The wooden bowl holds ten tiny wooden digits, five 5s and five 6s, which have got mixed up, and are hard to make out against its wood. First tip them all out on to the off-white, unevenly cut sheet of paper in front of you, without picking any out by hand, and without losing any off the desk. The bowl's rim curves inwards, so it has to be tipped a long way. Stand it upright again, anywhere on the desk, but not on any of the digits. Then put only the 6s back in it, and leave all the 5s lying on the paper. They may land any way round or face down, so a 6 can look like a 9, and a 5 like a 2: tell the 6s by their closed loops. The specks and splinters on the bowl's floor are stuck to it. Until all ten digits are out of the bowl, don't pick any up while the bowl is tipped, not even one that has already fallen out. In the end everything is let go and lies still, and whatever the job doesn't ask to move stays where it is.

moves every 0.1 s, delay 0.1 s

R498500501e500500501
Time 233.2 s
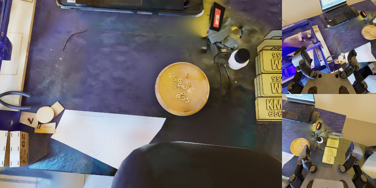C579 R599681317485559579598499520121e621679198 L402671309538555574589501454120e393679198

R492501503500498501500e500500502
R484501505501496501500e501500505
R477502508501495501500e501499507
R469503509501493502500e501499510
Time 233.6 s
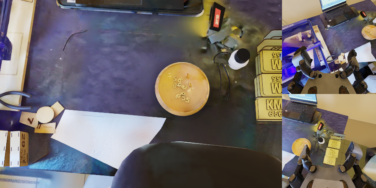C579 R594681319481558579597500523121e621679199 L402671309538555574589501454120e393679198

R462504510502491503500e501499512
R457506509501490503500e502498514
R452507507501489502500e502497516
R448507506501489502500e502496517
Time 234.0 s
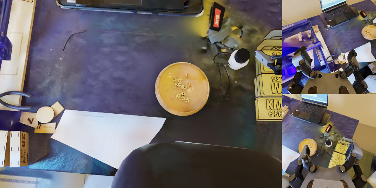C579 R578683322469556577593503536121e621679204 L402671309538555574589501454120e393679198

R445509503501488503500e503495518
R444510500500487503500e503494518
R445514496499488502500e503493519
R447515493499488502500e503492518
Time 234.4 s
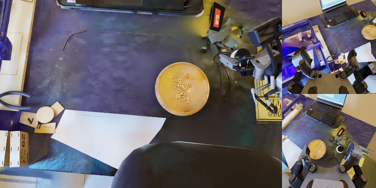C579 R555688322454553571586507551121e622677212 L402671309538555574589501454120e393679198

R449518489499488502500e503491517
R453520486499489501500e503490517
R457523483497489500500e503489517
R461524480497490500500e503488516
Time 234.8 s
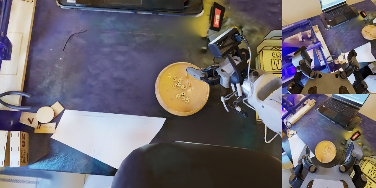C579 R534695316441553561576510565121e623673219 L402671309538555574589501454120e393679198

R467525480497491500500e503488514
R473527477496491499500e503487513
R479528478496493499500e504487512
R484528478496494499500e504487510
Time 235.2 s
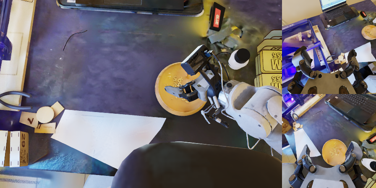C579 R520706307434555550567514573121e624669224 L402671309538555574589501454120e393679198

R490528478496495498500e503487509
R494526480496496498500e503488508
R497525481496497498500e503489507
R500523483497498497500e503489506
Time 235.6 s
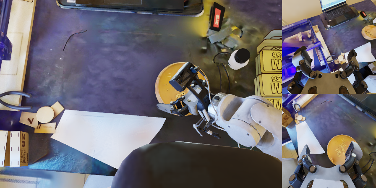C579 R516716298431559542562517577121e625664228 L402671309538555574589501454120e393679198

R503520485497498498500e503490504
R503516488498499499500e502492503
R504514491498500498500e502494502
R503510493e501495502
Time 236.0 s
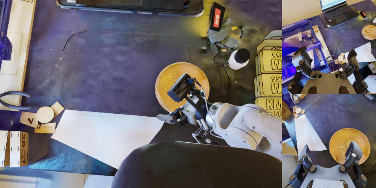C579 R516724292432562538560518578121e626661230 L402671309538555574589501454120e393679198

R503505497e501497501
R502502499e501498500
hold
hold
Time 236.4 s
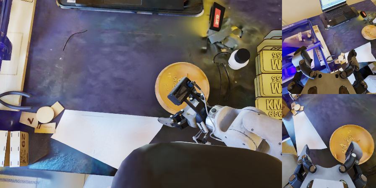C579 R517726290432563538560518578121e626660230 L402671309538555574589501454120e393679198

hold
hold
R499503500500500500460
R498507500500500500460
R496512500500499500460
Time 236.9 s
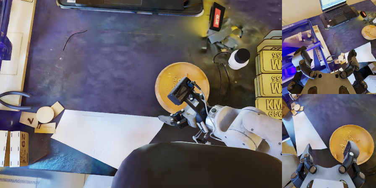C579 R517727291432563538561518577099e626660230 L402671309538555574589501454120e393679198

R494515498499499500460
R493519499499500500460
R493521500500500500474
R495521500500500499489
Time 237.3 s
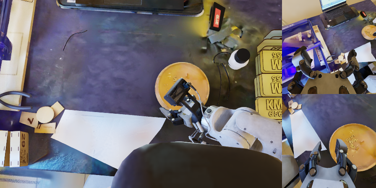C579 R515733291432563538560518578043e624663232 L402671309538555574589501454120e393679198

R496518500
R496513500
R497511499
R498506499
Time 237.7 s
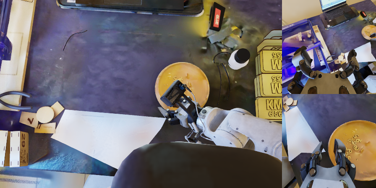C579 R513739291433563538561518577036e621666234 L402671309538555574589501454120e393679198

R499503499
hold
hold
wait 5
R500500500500500500464
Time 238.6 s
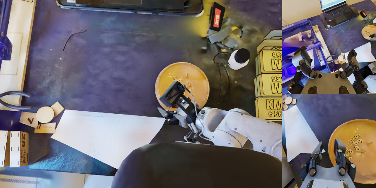C579 R513740291433564538561518578036e621666234 L402671309538555574589501454120e393679198

R500500500500500500464
R500500500500500500478
hold
hold
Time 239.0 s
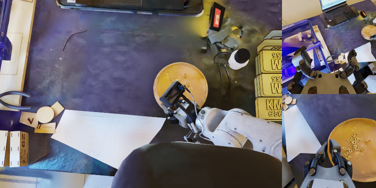C579 R513740291433564538560518578005e621666234 L402671309538555574589501454120e393679198

hold
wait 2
R500493500
R500486500
R495476501498502503496
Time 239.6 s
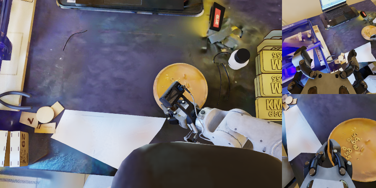C579 R513739290433564537560519578005e621666234 L402671309538555574589501454120e393679198

R491470503497504505496
R481468502493509509496
R473469501488513512496
R467471497487512513496
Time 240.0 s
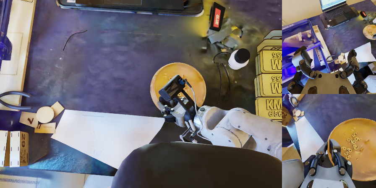C579 R508729290431562538566532568005e621666234 L402671309538555574589501454120e393679198

R467472497488512514496
R467473498488513514496
R467475498487513513496
R467475497487512514496
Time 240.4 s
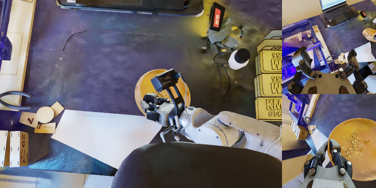C579 R495719289428557540570556545005e615672236 L402671309538555574589501454120e393679198

R467476497487512515496
R466479496486511516496
R465481495486510516496
R466485495486509516496
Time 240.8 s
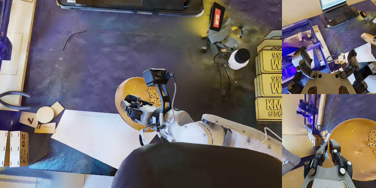C579 R482710287424550541561577519005e606683236 L402671309538555574589501454120e393679198

R466487495486507518496
R466491494486506519496
R467494494486505518496
R466495493486503519496
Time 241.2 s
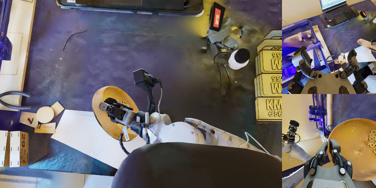C579 R467706285417539539541591496005e594693231 L402671309538555574589501454120e393679198

R466495494487503520496
R467498493487503519496
R467500492486503519496
R471501494488502517496
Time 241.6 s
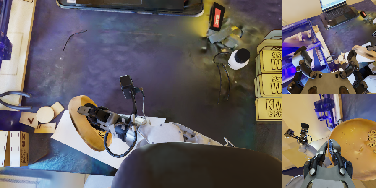C579 R453704281410522537513596476005e583700225 L402671309538555574589501454120e393679198

R475502494490502514496
R482501497492502510496
R486500497494501508496
R493498499498501505496
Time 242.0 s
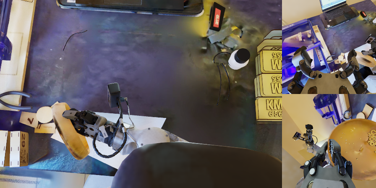C579 R444704279408510537495593462005e575704220 L402671309538555574589501454120e393679198

R498499500
R499498500
R499498500
R499497500
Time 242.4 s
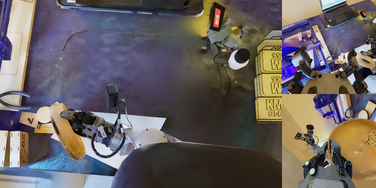C579 R443704279408508538493592461005e573704219 L402671309538555574589501454120e393679198

R500498500
hold
hold
hold
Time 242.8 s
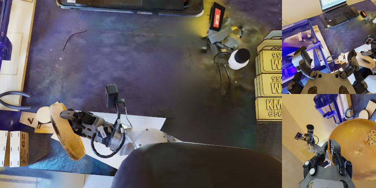C579 R443704279408508538492592461005e574704219 L402671309538555574589501454120e393679198

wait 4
R510502505496500505496
R520505510492500511496
R532514514486501511496
R537517513482501511496
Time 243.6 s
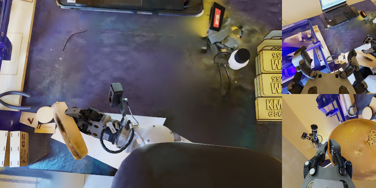C579 R448704281407501536483587454005e577704217 L402671309538555574589501454120e393679198

R549517510480501510496
R560519506479501508496
R564511502479501507496
R564502498480501507496
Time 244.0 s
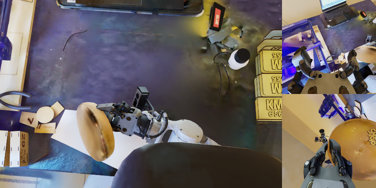C579 R469709284407498537471566430005e588702210 L402671309538555574589501454120e393679198

R550497498485500506496
R536498498488500505496
R518499499493500504496
R506501499
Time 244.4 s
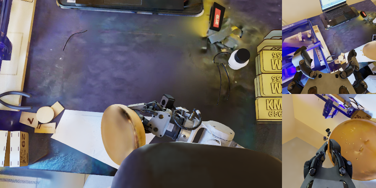C579 R487708284407498537466547418005e600697203 L402671309538555574589501454120e393679198

hold
hold
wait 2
R500499501505500495496
R499496502510499491496
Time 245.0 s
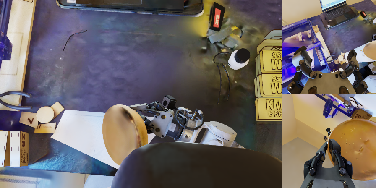C579 R488709284407499537467547419005e601697203 L402671309538555574589501454120e393679198

R498488503517497486496
R497485504522497482496
R497483505524497481496
R496484504523496481496
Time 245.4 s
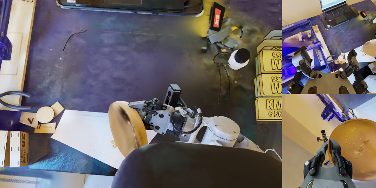C579 R487706285407510536482573434005e604694208 L402671309538555574589501454120e393679198

R496487504523495481496
R496490505524495481496
R496495505523495481496
R496498505523494480496
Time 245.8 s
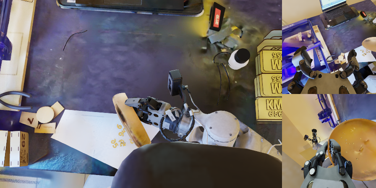C579 R486703287410524535510592462005e607691216 L402671309538555574589501454120e393679198

R496502506522493480496
R496505507522493480496
R495507507522492480496
R494507506522491480496
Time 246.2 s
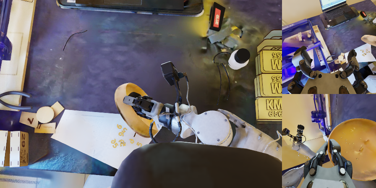C579 R485706289416539537540592495005e608687226 L402671309538555574589501454120e393679198

R495511506522490481496
R495515506521489481496
R496520505520487482496
R497521505520485483496
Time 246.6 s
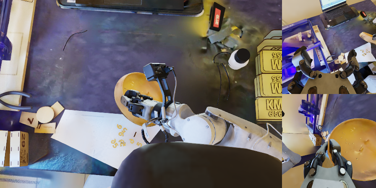C579 R483712291422549538561573530005e607682236 L402671309538555574589501454120e393679198

R499526506520484482496
R498528505520483483496
R498531504519482483496
R499532504519482483496
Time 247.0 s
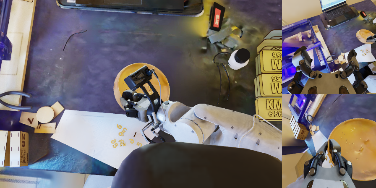C579 R482723292426557535564544563005e605676245 L402671309538555574589501454120e393679198

R499527505516486486496
R499524504512489489496
R499520503508492493496
R499518503504496497496
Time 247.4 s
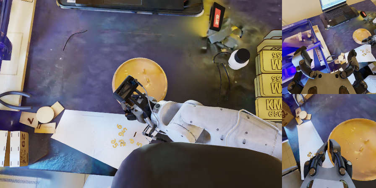C579 R482735292430564533555518582005e601673251 L402671309538555574589501454120e393679198

R499512503
R499509501
R499504501
hold
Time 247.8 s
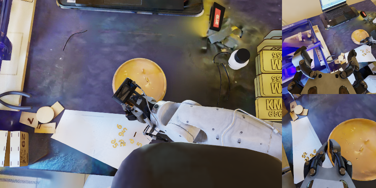C579 R482740293431564533554515583005e599674252 L402671309538555574589501454120e393679198

hold
hold
R499500501501500500516
R499500500501500500516
R500500500500500500512
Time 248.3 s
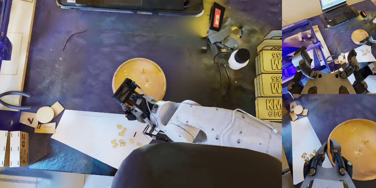C579 R482740293430564533553515583012e599674252 L402671309538555574589501454120e393679198

hold
hold
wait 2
R502488499
R504476498
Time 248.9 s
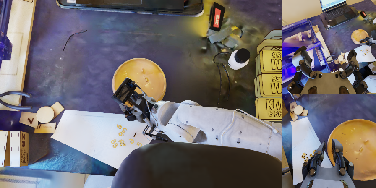C579 R482739293431564533553515583019e599673252 L402671309538555574589501454120e393679198

R502467494497499492500
R501466487494499483500
R493472483492497480500
R491486482491496478500
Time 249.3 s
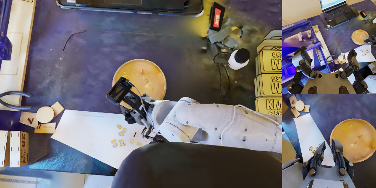C579 R484731289441575529556513582019e599668256 L402671309538555574589501454120e393679198

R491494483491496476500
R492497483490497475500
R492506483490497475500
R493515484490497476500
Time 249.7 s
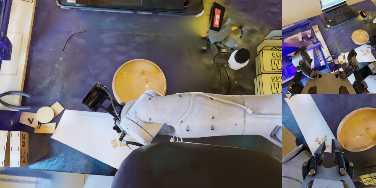C579 R482729279475596510555505583019e577657269 L402671309538555574589501454120e393679198

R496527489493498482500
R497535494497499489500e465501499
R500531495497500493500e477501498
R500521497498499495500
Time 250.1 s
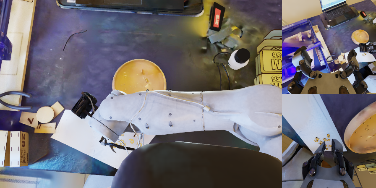C579 R481740274498600501554501584019e559655271 L402671309538555574589501454120e393679198

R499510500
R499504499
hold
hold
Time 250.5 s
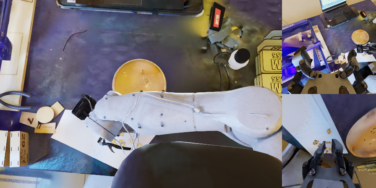C579 R481744274501600500553500585019e555656271 L402671309538555574589501454120e393679198

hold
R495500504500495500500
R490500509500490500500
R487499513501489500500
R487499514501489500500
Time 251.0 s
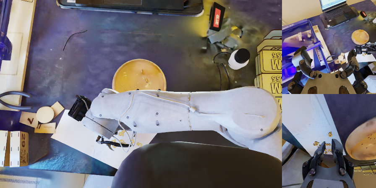C579 R478744275500600499544501590019e552655270 L402671309538555574589501454120e393679198

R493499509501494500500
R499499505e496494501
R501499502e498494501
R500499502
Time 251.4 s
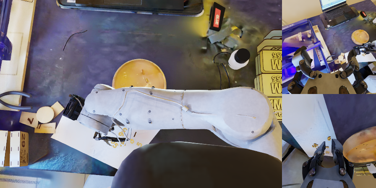C579 R476744278500600500538500593019e549654270 L402671309538555574589501454120e393679198

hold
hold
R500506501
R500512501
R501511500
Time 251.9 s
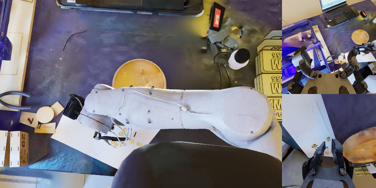C579 R476745278500600500538500593019e549653270 L402671309538555574589501454120e393679198

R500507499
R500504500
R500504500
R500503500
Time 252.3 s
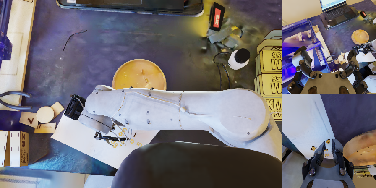C579 R476748278500600500538500593019e548655269 L402671309538555574589501454120e393679198

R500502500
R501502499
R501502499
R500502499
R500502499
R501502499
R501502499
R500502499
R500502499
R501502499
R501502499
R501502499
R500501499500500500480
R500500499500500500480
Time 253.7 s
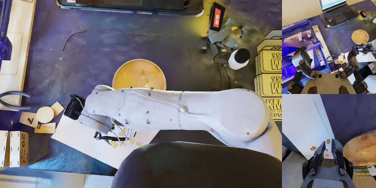C579 R476748278500600500537500593014e548655269 L402671309538555574589501454120e393679198

R501491500500500499492
R501482500500500500492
R502460506500500501492
R506444512
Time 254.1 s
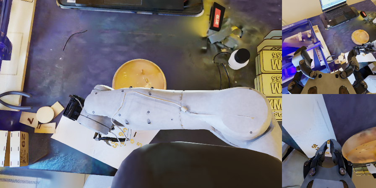C579 R476743278501600500537500593009e549652270 L402671309538555574589501454120e393679198

R516455532
R526474547e518472506
R534489555e516478504
R535495559
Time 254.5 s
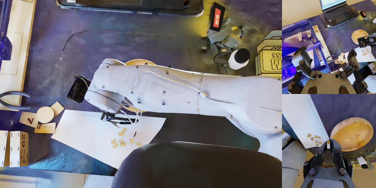C579 R483729290500600499536501593009e556643273 L402671309538555574589501454120e393679198

R533508553
R530518548
R518530527
R508536510e489515497
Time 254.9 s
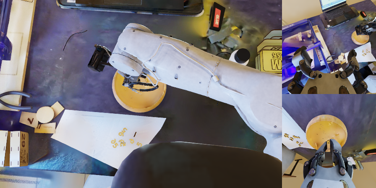C579 R495733311500600501537499593009e559643274 L402671309538555574589501454120e393679198

R500529498e489511497
R501519500
R499509500
R499502499
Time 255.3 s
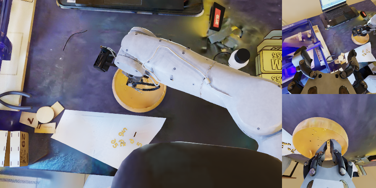C579 R496744312500600500538500593009e556647273 L402671309538555574589501454120e393679198

hold
hold
R499499500500500500516
R499499500500500500516
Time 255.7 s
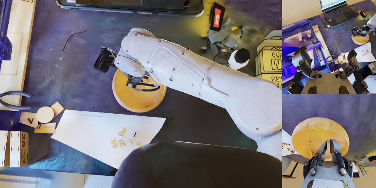C579 R496744312501600500538500593009e555648273 L402671309538555574589501454120e393679198

R499499501500500500512
hold
hold
hold
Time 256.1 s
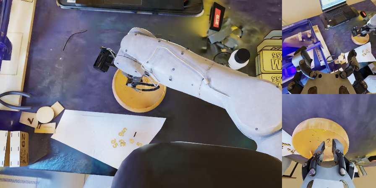C579 R496744312501600500538500593023e555647273 L402671309538555574589501454120e393679198

hold
R500488500500497500500
R500476500500494500500
R497464493501485500500
R496459485501478500500
R492474474500474500500
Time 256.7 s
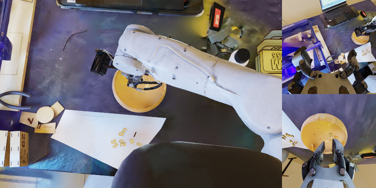C579 R495733309501600500522500598023e558641274 L402671309538555574589501454120e393679198

R490490468501473500500
R488500461500473500500
R489501461500473500500
R489502461500473500500e495489500
